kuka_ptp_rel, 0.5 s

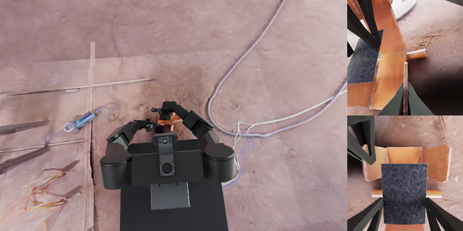R joints -36 1 53 -49 -18 39 66, 415 12 109, -1 6 -100, 98 -19 -2, 60. L joints 29 -15 -65 28 -28 -19 61, 364 78 55, 4 -94 -35, -92 10 -38, 5. Camera -49 -22 1425, 33 -2 -94, -7 -100 -1

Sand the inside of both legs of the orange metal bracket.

R: PTP_REL {A1 7.70, A2 9.15, A3 -11.31, A4 -32.73, A5 -7.28, A6 -23.84, A7 21.63}
R: GRIP(49.5)
L: GRIP(0.0)
